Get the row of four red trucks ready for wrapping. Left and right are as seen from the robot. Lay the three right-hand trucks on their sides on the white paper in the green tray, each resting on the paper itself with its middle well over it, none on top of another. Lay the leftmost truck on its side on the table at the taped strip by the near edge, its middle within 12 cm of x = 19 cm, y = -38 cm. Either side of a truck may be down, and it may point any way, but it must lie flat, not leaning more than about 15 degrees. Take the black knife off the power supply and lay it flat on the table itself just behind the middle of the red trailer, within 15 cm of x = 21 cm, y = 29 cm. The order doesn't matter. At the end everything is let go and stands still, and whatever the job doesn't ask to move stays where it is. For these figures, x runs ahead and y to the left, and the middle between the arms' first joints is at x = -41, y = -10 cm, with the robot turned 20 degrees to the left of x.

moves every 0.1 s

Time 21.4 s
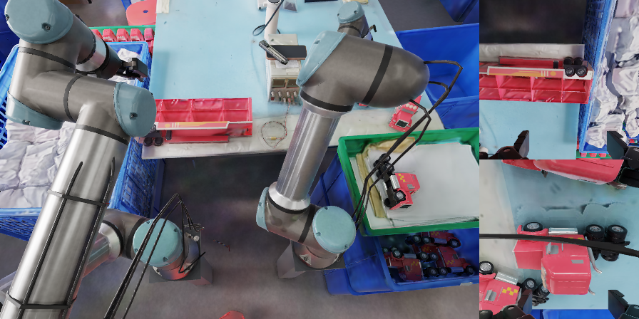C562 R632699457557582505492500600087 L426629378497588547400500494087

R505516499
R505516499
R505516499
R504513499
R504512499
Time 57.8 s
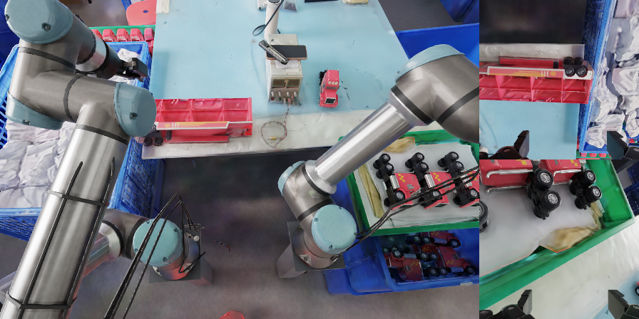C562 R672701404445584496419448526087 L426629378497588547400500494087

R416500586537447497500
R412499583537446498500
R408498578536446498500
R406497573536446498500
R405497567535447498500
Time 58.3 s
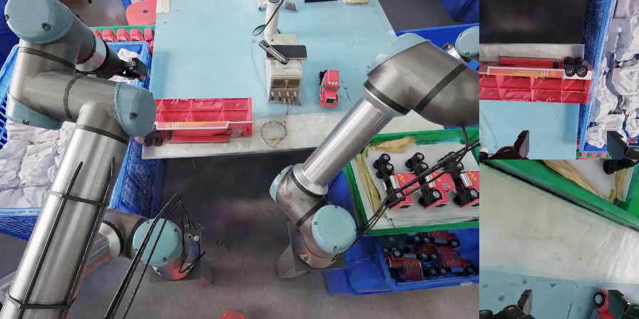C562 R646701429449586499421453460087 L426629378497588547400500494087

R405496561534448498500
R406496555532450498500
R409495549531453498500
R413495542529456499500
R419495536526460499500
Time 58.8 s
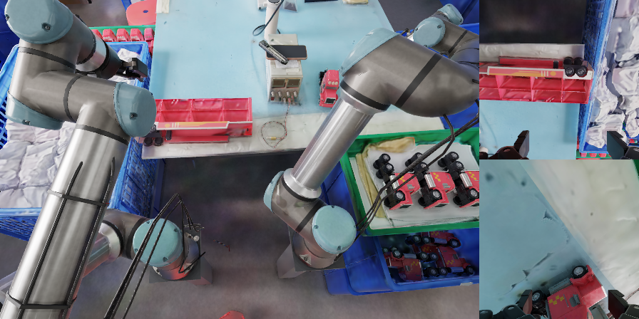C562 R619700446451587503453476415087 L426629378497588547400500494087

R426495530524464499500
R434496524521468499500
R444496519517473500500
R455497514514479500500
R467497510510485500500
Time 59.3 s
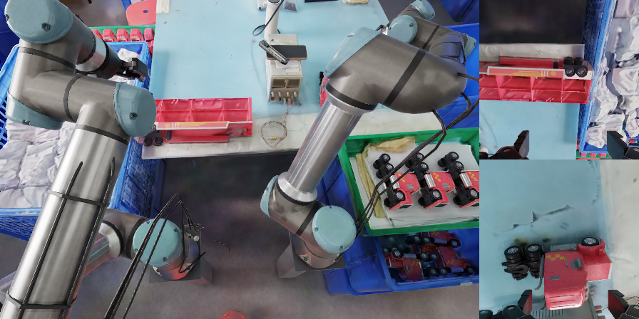C562 R601699454450587505483496402087 L426629378497588547400500494087

R479498506506490500500
R488499504504494500500
R493499502502497500500
R497500501
hold
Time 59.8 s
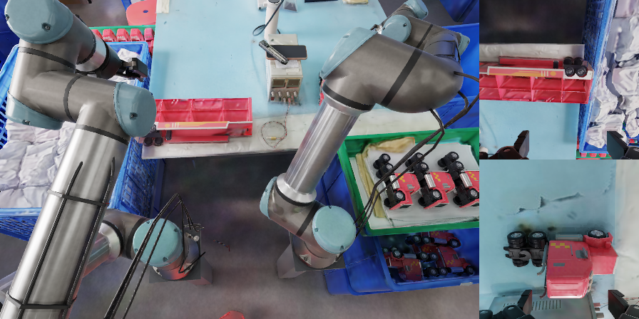C562 R597698455450587505489500401087 L426629378497588547400500494087

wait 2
R498503500
R496507500
R495510500
R494513500
R494515500
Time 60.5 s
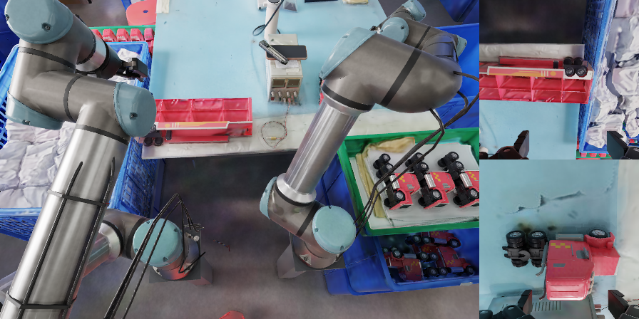C562 R596700455450587506489500401087 L426629378497588547400500494087

R494516500
R494516500
R496513500
R496513500
R496512500
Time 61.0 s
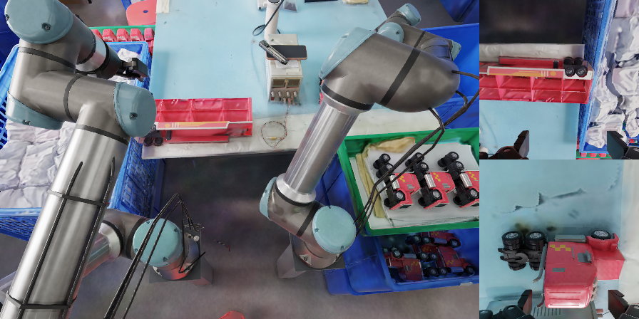C562 R594704455450587506489500401087 L426629378497588547400500494087

R496512500
R497511500
R497510500
R497510500
R497509500
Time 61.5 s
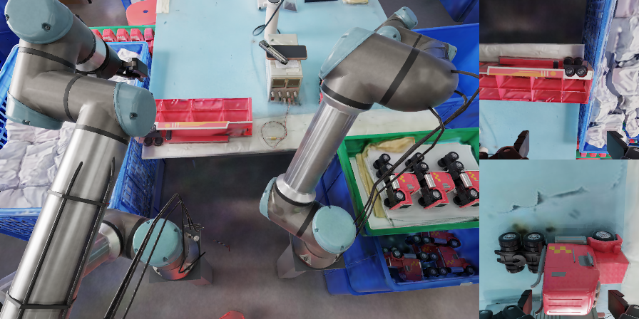C562 R593707455450587506489500401087 L426629378497588547400500494087

R497508500
R498508500
R498507500
R498507500
R498506500
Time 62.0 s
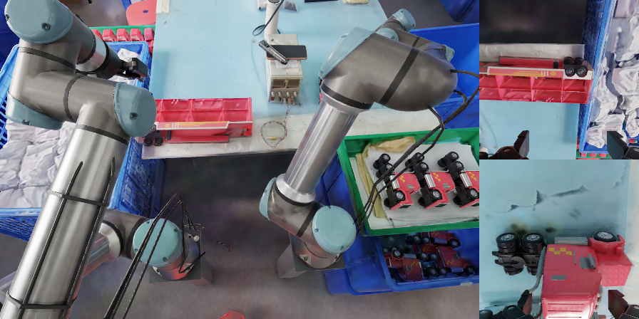C562 R593708455450587506489500401087 L426629378497588547400500494087

R498506500
R499506500
R499506500
R499506500
R498506500
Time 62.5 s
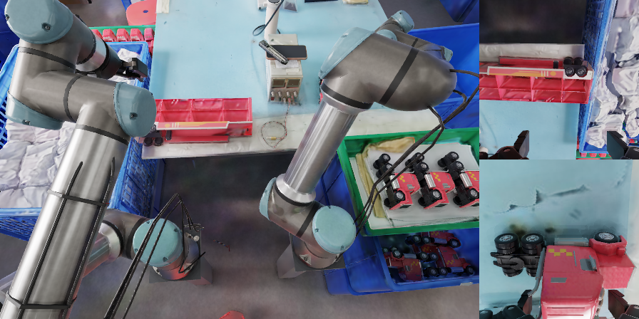C562 R592709455450587506489500401087 L426629378497588547400500494087

R498506500
R498506500
R498506500
R499505500
R499504500
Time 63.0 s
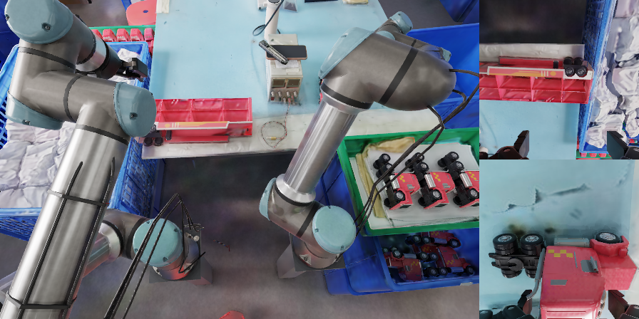C562 R592711455450587506489500401087 L426629378497588547400500494087

R500503499
R500502499
R500502499
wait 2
R500501500500501500460
R500501500500501500460
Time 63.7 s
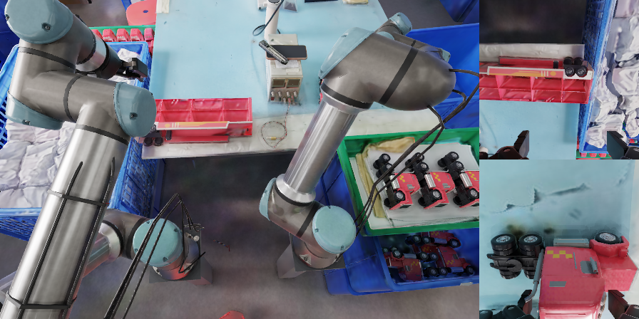C562 R591711455450587506489500401087 L426629378497588547400500494087

R500500500500500500460
hold
R501499500500500500460
R501499500500500500460
R501499500500500500460
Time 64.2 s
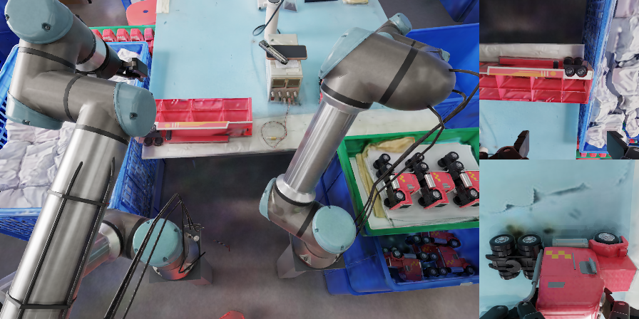C562 R591711455450586506489500401068 L426629378497588547400500494087

R501499500500500500460
R501499501
R501499501
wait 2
R501481499499501499490
R502462498
R506448490495505494490
R511438483491508490490
R515441475487512487490
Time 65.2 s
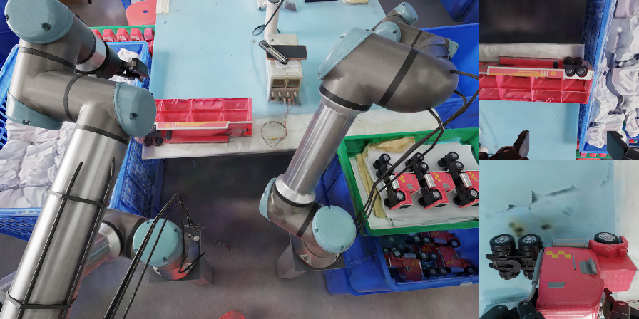C562 R592703454452588504487498401068 L426629378497588547400500494087

R518444470484515484490
R520449467482516483490
R521451466482517482490
R521452465481517481490
R522453465481517481490
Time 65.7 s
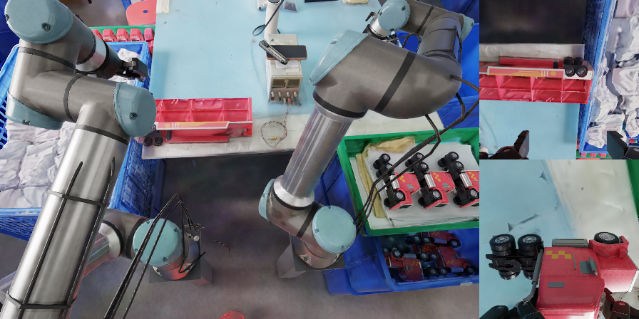C562 R599687444468595493468482407068 L426629378497588547400500494087

R516463473486513485490
R511474481491509490490
R506484489495505494490
R503491494498503497490
R501495497
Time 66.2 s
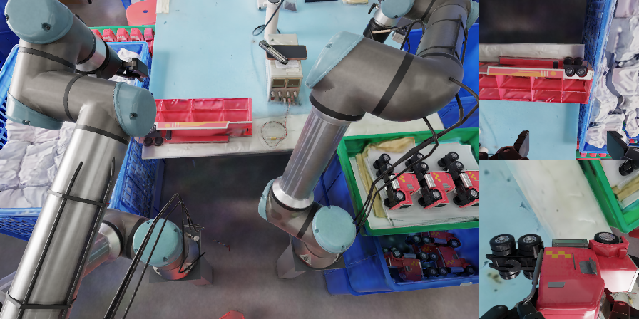C562 R602680438477596485457476413068 L426629378497588547400500494087

R500496499
R500497500
R500497500
R500497500
R500497500
R500498500
hold
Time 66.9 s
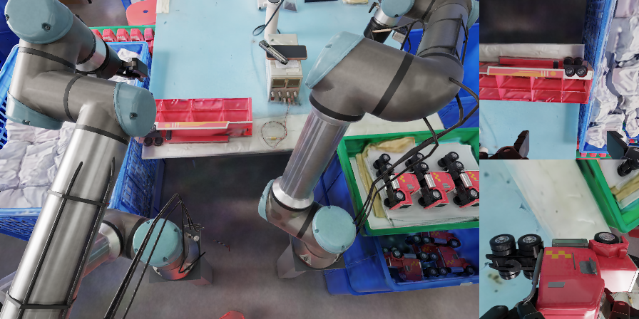C562 R602679438477596485457477413068 L426629378497588547400500494087

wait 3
R500501500499501500490
R500505499496503499490
R501510497493506498490
R502517496488510497490
R503524494483514496490
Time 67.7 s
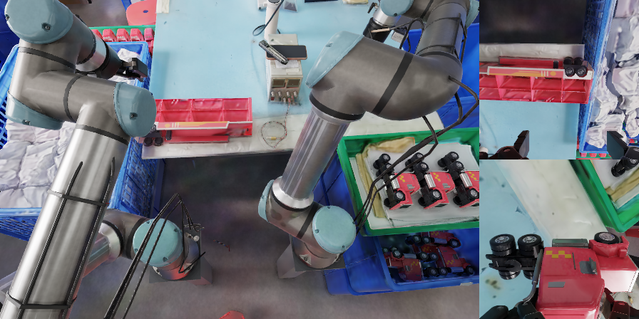C562 R602680437478596482452473416068 L426629378497588547400500494087

R504529492479518494490
R505534490475522491490
R505538488472524488490
R506540487469526485490
R506542486467526482490
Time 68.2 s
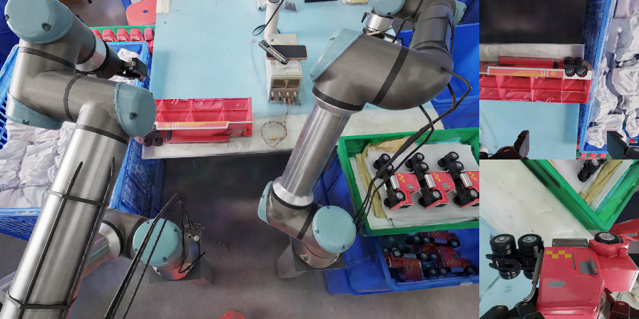C562 R604690434480590462433459438068 L426629378497588547400500494087

R507543485466526479490
R507542485466525476490
R508541485466523474490
R508540485468521472490
R508538486469519470490
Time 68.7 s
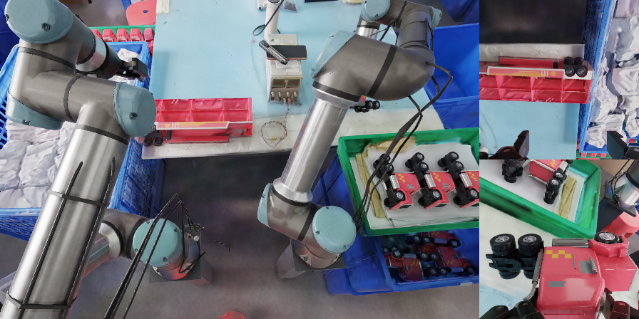C562 R606702430487576436411463473068 L426629378497588547400500494087

R508535487471516470490
R508532489474513470490
R507529491477511472490
R506526492480508474490
R505522494483506477490
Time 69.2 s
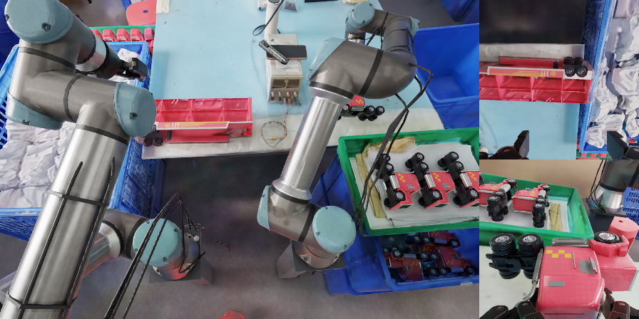C562 R608711427497559419401486493068 L426629378497588547400500494087

R504518495487504482490
R503514497490503487490
R502510498494501492490
R501507498496501495490
R501504499498500497490
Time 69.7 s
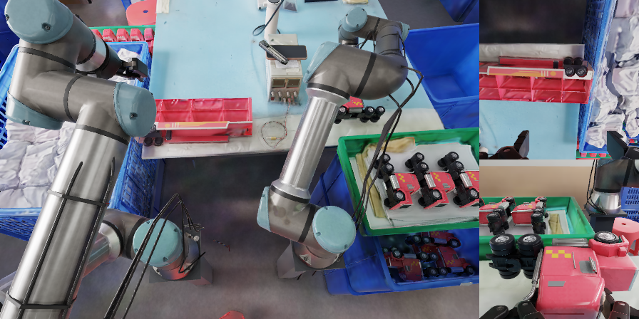C562 R609714426502551414400499497068 L426629378497588547400500494087

R500503499
R500502499
R500502499
R500502499
R500502499
R500502499
R500502499
hold
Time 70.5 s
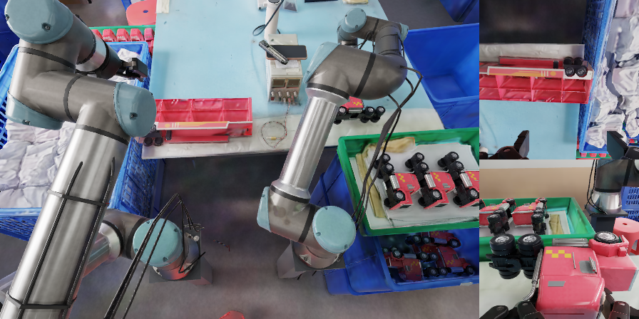C562 R609715426503550414400500497068 L426629378497588547400500494087

hold
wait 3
R500504499
R500507499
R500510498
R500511497
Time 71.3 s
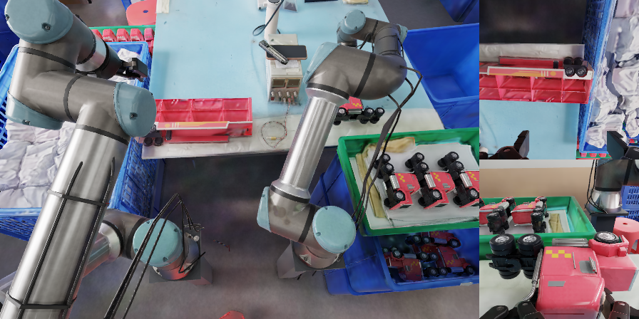C562 R609716426503550413400500497068 L426629378497588547400500494087

R500511497
R501511497
R501510497
R501509497
R501508498
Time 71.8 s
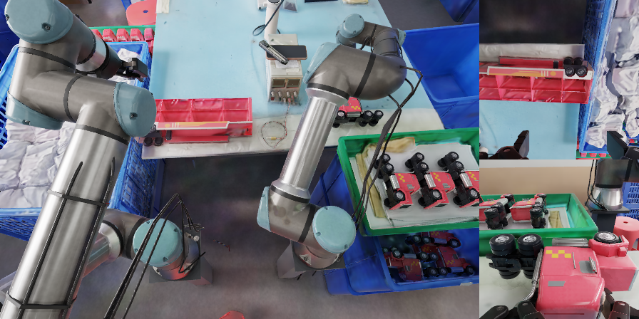C562 R609720425503550413400500497068 L426629378497588547400500494087

R500507498
R500507498
R500506498
R500506498
R501505498
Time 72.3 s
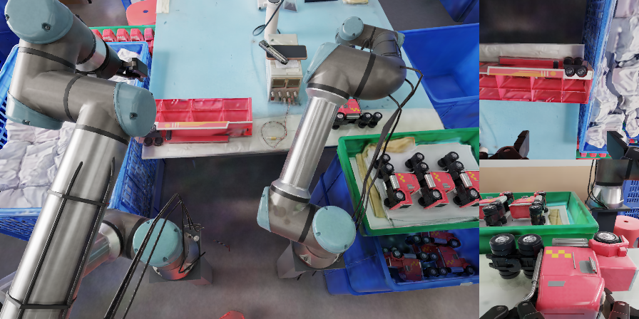C562 R609722424503550413400500497068 L426629378497588547400500494087

R501505499
R501504499
R501504499
R500504499
R500504499
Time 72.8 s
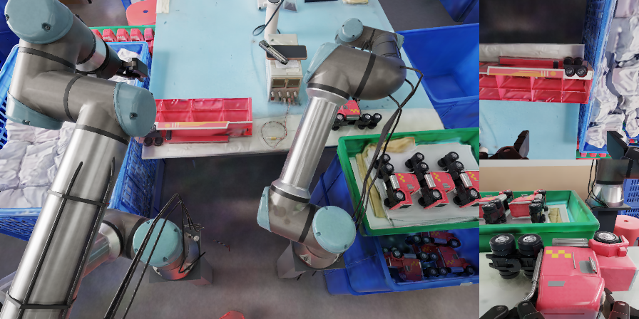C562 R609723424503550413400500497068 L426629378497588547400500494087

R500504499
R500504499
R501504499
R501504499
R501503499
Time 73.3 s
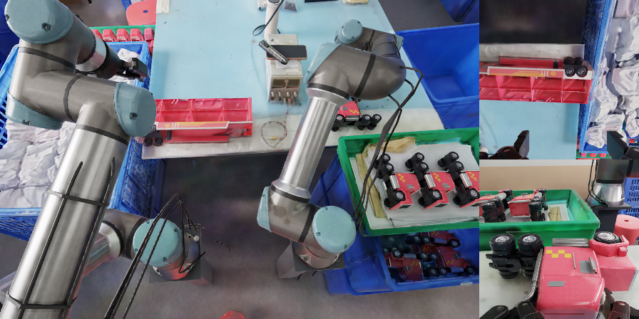C562 R609724423503550413400500497068 L426629378497588547400500494087

R500502499
R500502499
hold
R500500500
hold
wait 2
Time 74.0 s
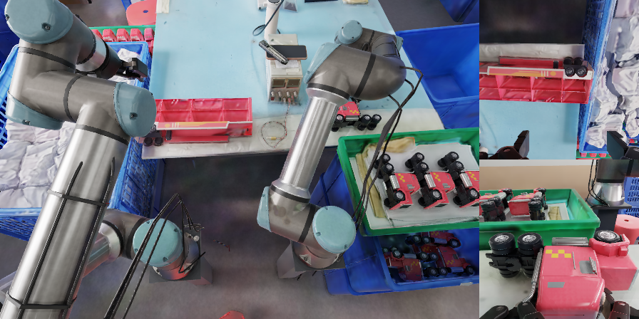C562 R609724423503550413400500497068 L426629378497588547400500494087

R500500500500500500519
R500499500500500500519
R500499500500500500519
R500499500500500500519
R500483505500500500517
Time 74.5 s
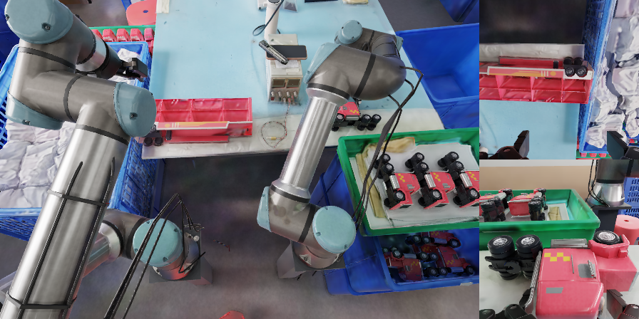C562 R609724423503550413400500497084 L426629378497588547400500494087

R500467509
R497450516504499501500
R494439523507498502500
R490432531512496504500
R487430538517494506500
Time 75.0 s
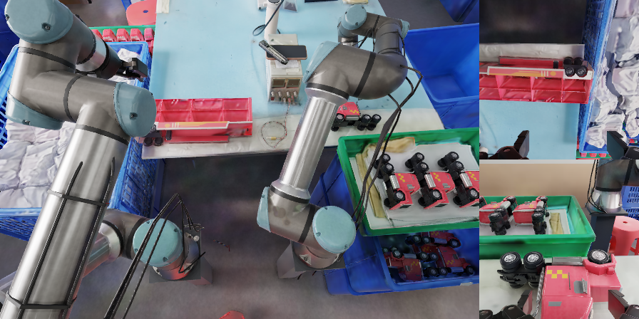C562 R608711429503554416400499495087 L426629378497588547400500494087

R485429542520493508500
R483429545523492509500
R482428547524492509500
R482428548524492509500
R486445536519494507500
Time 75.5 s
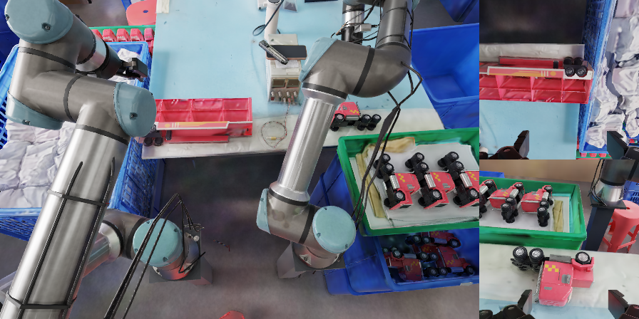C562 R604690442504571430401492487087 L426629378497588547400500494087

R490461525513496505500
R494477514508497503500
R496488507504498501500
R498493504
R498496502
